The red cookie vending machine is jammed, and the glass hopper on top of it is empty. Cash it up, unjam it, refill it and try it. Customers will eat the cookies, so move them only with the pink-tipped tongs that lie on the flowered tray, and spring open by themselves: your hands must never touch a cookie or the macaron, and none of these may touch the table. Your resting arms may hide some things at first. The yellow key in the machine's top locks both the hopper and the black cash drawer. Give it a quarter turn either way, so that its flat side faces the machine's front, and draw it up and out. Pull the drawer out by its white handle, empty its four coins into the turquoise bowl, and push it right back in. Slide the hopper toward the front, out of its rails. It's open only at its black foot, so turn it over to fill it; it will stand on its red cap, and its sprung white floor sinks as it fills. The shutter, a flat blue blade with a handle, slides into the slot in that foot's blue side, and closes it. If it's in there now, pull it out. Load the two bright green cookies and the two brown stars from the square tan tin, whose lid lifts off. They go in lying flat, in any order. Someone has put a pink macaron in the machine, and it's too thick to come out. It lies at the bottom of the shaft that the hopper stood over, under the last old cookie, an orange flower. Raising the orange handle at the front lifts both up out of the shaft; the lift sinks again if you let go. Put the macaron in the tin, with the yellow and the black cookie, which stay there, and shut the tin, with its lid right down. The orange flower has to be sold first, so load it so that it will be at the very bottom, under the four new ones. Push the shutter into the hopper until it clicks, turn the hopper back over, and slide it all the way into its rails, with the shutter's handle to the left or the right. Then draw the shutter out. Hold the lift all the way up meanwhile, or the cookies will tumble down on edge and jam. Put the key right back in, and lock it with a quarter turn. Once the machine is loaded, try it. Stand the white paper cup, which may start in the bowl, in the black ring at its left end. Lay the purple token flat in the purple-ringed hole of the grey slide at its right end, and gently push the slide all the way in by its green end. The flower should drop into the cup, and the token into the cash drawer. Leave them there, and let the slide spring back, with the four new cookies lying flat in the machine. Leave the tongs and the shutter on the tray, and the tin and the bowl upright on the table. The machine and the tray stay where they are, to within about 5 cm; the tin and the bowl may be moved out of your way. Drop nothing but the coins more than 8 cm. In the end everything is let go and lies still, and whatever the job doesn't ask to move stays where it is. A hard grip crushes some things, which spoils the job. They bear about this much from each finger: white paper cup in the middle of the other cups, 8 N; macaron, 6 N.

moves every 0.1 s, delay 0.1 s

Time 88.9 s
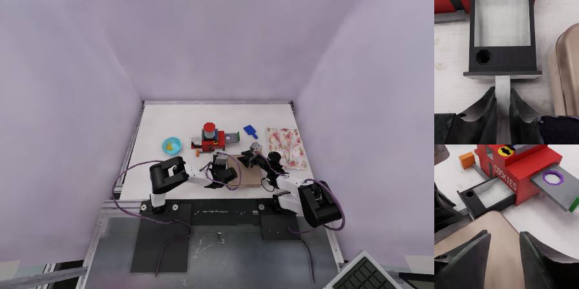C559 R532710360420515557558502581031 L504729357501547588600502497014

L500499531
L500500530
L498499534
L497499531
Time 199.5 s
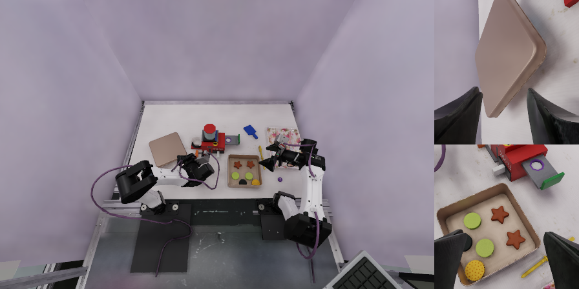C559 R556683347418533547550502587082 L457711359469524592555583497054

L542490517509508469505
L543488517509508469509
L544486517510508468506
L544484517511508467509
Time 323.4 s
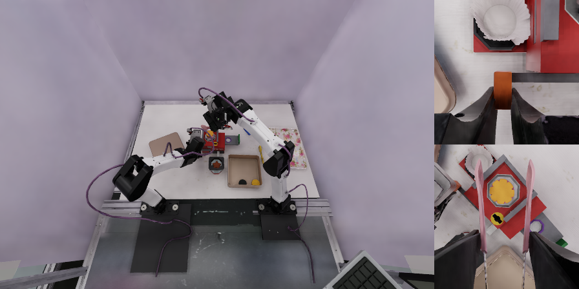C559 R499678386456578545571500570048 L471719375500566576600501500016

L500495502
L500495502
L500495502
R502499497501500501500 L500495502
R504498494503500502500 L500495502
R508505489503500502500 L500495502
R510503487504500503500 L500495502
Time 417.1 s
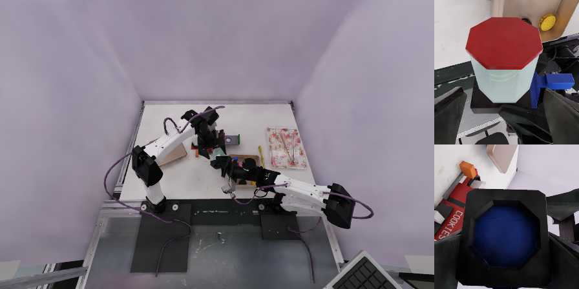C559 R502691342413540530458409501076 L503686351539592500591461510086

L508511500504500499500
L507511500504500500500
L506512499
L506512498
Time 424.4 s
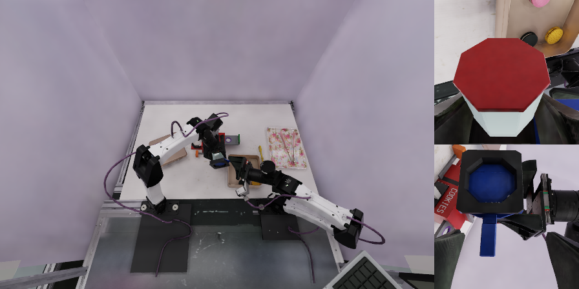C559 R517681337412534532463407497087 L505694350537593503592462509063

R508514493495498494500 L502496498
R507515494494498494500 L501497498
R505516494494498494500 L500498499
R504517494494498494500 L500498499
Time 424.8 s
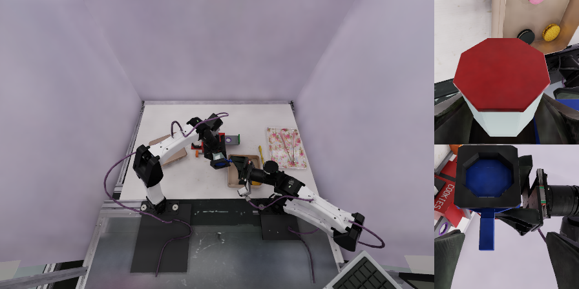C559 R519680337411532533464407496087 L506693350539592502592461509063

R503516493494498494500
R503516493494498494500
R503515494494498494500
R503513495495499495500
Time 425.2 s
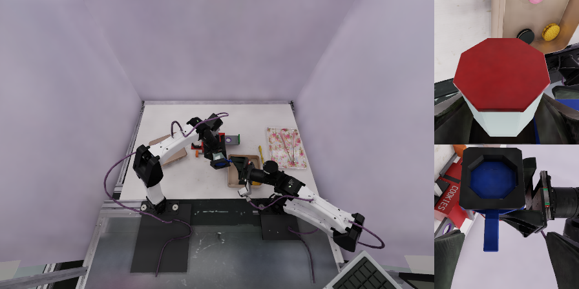C559 R519681336412535531462407498087 L506693350539592502592461509063

R503510497497500496500
R502507499498500497500
R501504500
hold
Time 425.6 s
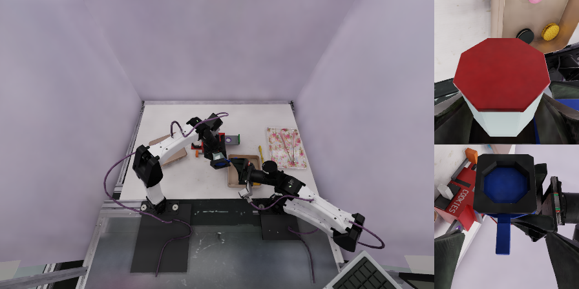C559 R520684335413539529459409500087 L506693350539592503591460508063

hold
hold
hold
R500498501
R500498501
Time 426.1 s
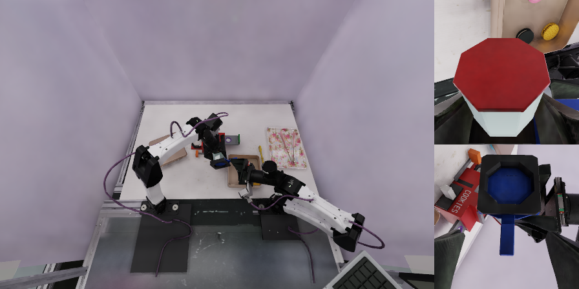C559 R520684336413540529459409501087 L506693350539592503591460508063

R499498500
R499498500
R499498500
hold
L498496505505499501490
L495490508510499502490
L493484514518498503490
L491478517524498503490
L491477520529498504490
L491479522530498504490
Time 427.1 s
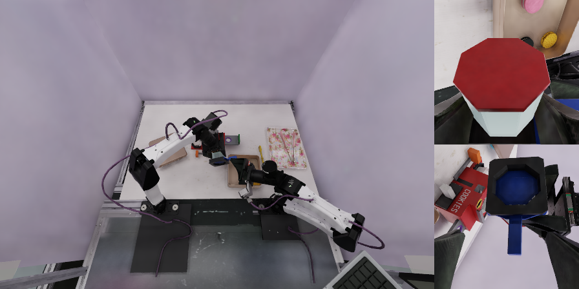C559 R520684336413540530459409500087 L504687352538591519592461504063

R503499500496499501500 L491484525531497505490
R506499499492497502500 L492487527532497506490
R513497504486498503495 L492489529532497506490
R518499506480498503495 L493488530533497505490
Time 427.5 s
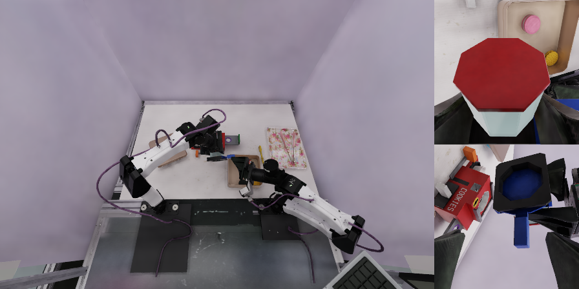C559 R522681338412537530462407503086 L501683354534585540593464495063

R521501509475498504492 L493487532534497504490
R521503509472498505495 L494485533535496504490
R518505509470498506492 L495483534536496503490
R514506508469498507494 L496480534537495503490
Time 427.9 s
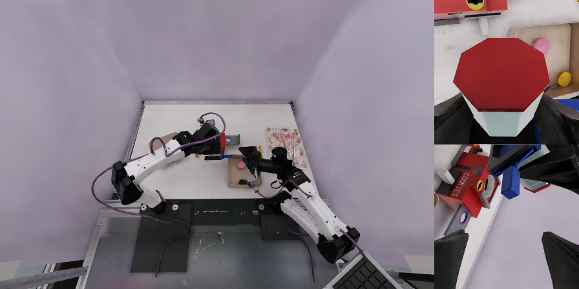C559 R530678348412538529468408523077 L498682357531574560595471487063

R508508508468499508492 L496479534537495503490
R505509509468500508495 L495477534537494503490
R500511508467501509492 L496476534536494502490
R498510508467502509494 L495476532535494501490
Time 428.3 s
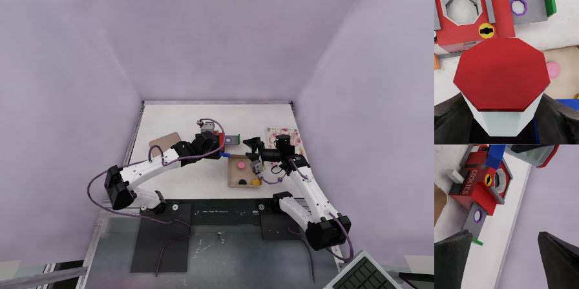C559 R533679356411539522475415546069 L496683360529557577596479480063

R497511508466503510491 L496476530533494500490
R497509508466503510495 L496476528532494500490
R497509509465504510492 L497476526530494499490
R497509509464504510495 L497477524528493499490
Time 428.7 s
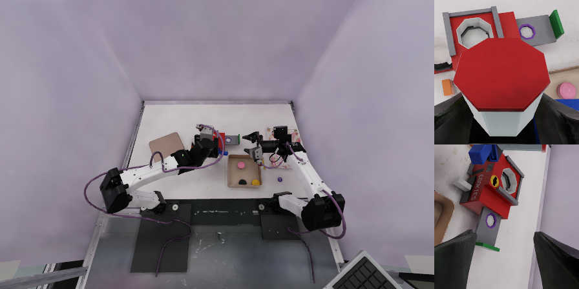C559 R533682364409537517483428567060 L494684364527540587596488475063

R496509508464504510492 L497478522527493498490
R495508508464504510495 L497477520525493497490
R493508509465505511492 L496479519524494496490
R491508510465505511495 L496480518523494496490
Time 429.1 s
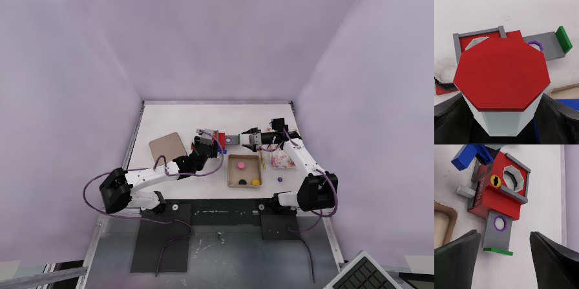C559 R532685372407534512491447584051 L493685367527525593596494474063

R486510511466506511492 L497483518522494496490
R481509515468506511495 L497487518520494497490
R475510514470505510492 L497492518518494497490
R472509511473504510495 L496495517515494497490
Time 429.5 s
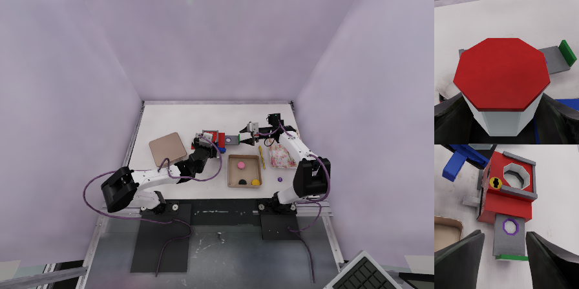C559 R529690379405530511502472596043 L493686368527512596596498473063

R473505505479501508500 L496493515513494496490
R476504501483501507500 L496493514511494496490
R480503499485500506500 L495495514509494496490
R482504497487500505500 L494498514507494497490
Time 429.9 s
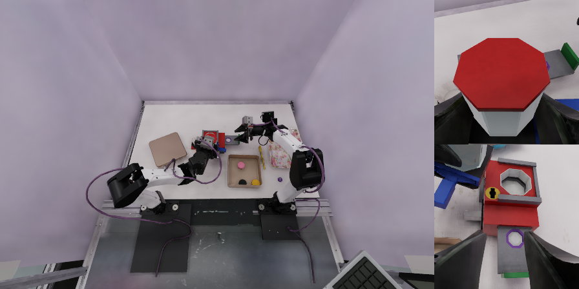C559 R523692383404526510507487599040 L494688370528505596596500472063

R484507495487499504500 L494500513505494498490
R486507494488499504500 L495500512505494498490
R489506493490498503500 L495498510504495498490
R490507492491498502495 L495500510504495498490
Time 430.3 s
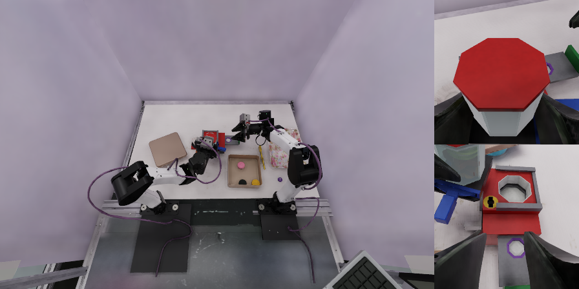C559 R520694384403524510509493599040 L494690371526504596596500474063

R490509490491497501495 L494501510503495499490
R489510489491497501500 L494503510503495499490
R490509489492497501500 L494503509502495500490
R492506490493497501500 L495500509503495499490
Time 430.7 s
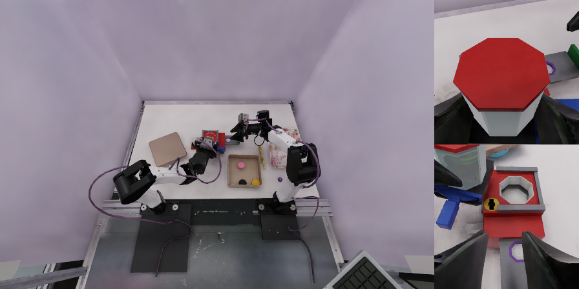C559 R518695384403524509508497600035 L493692372526505597597500474063

R494504490494498501500 L495498508503495499490
R495504490495498501500 L496497508503496499490
R495504489495498501500 L496497508503496499490
R496505489495497500500 L496496508503496499490
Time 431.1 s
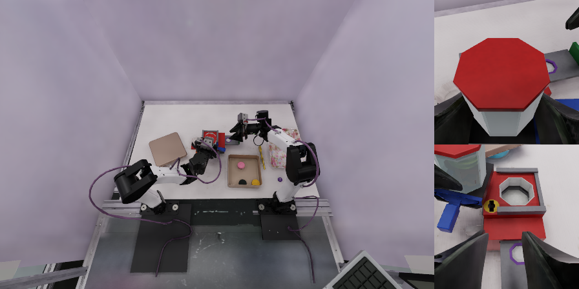C559 R517695385403523509508498600035 L493693372525505597597500475063

R496506488495497500500 L496496507503496499490
R499506490495498500500 L497494505503497498490
R500506492496499500500 L498493503503498498490
R501506494496500499500 L500494502502498498490
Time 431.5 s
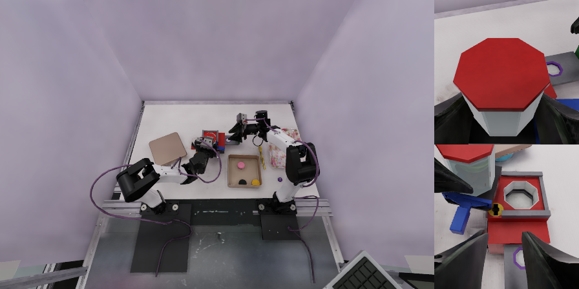C559 R516695383403522506506499600035 L492692374523503597597501477063

R501505496497500499500 L500497501
R501502498
hold
L503500499
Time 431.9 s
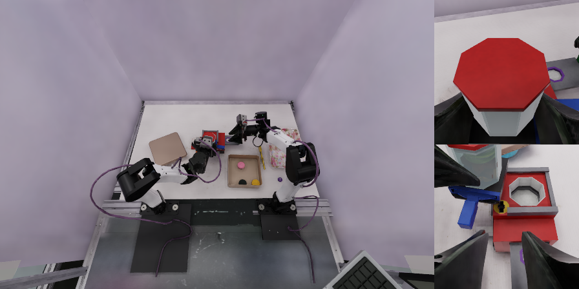C559 R516697381403523505506503600035 L491692374521501598598500479063

L503500499
L502500500
L502500500
hold
L502499500
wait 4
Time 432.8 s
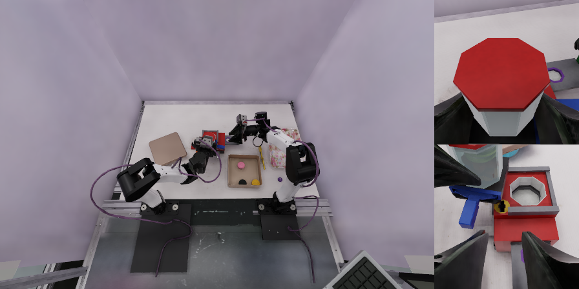C559 R516697381403523505506503600035 L491691374521501598598500479063

hold
hold
hold
hold
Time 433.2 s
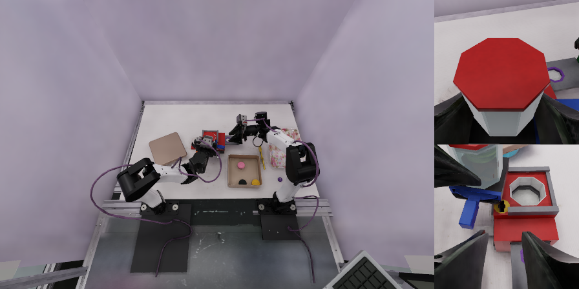C559 R516697381403523505506503600035 L491692374521502598598501479063

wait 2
L501500500501501499490
L501502501502501498490
L501505502502500498490
L502508502502501497490
L501510501502501498490
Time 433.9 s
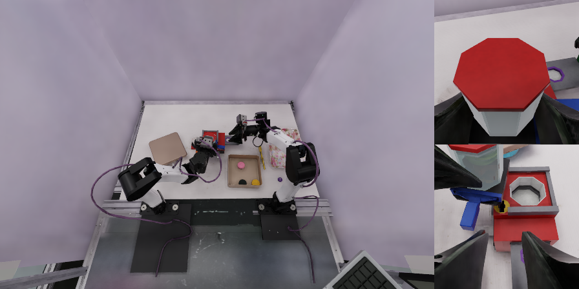C559 R516697381403523505506503600035 L492693375521502598598500479063

L500510501503501497490
L499510500502501498490
L497512499
L495510498
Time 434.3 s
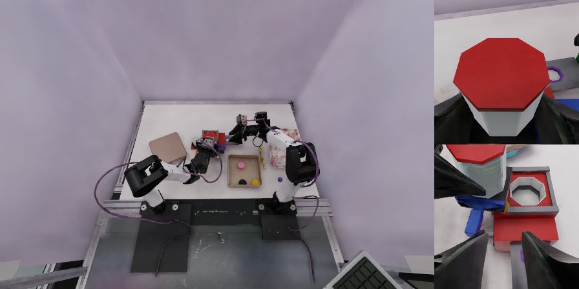C559 R516697381403523505506503600035 L493695375521500598598499479063

L495511497
L494513497
L494513497
L493514497
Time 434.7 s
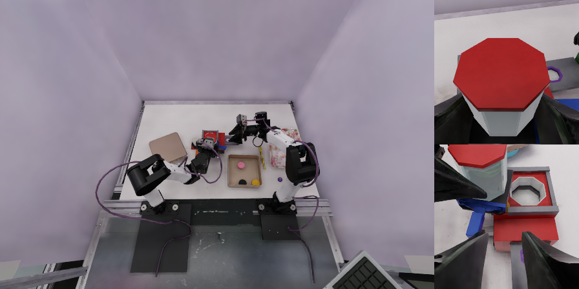C559 R516697381403523505506503600035 L494697375521500598598498479063

L493514497
L494512497
L494510497
L494508497
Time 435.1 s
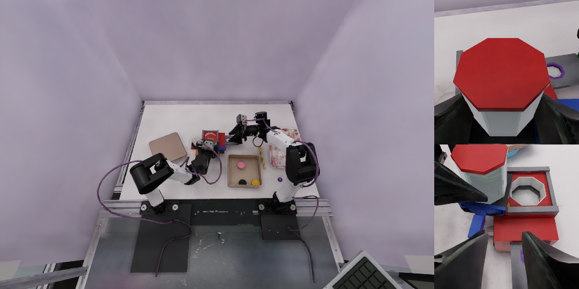C559 R516697381403523505506503600035 L494699376521500598598498479063

L493506497
L493507496
L493507496
L494507497
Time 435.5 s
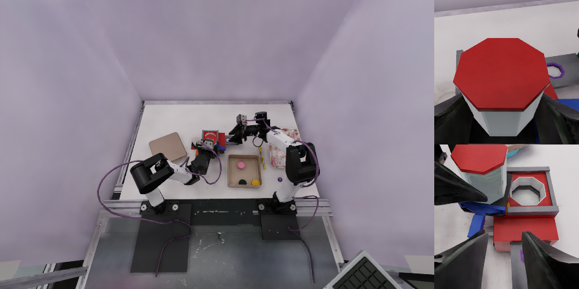C559 R516697381403523505506503600035 L493699375522498598598498478063

L496506498
L497507499498499503490
L498507499498499503490
L498507500498499503490
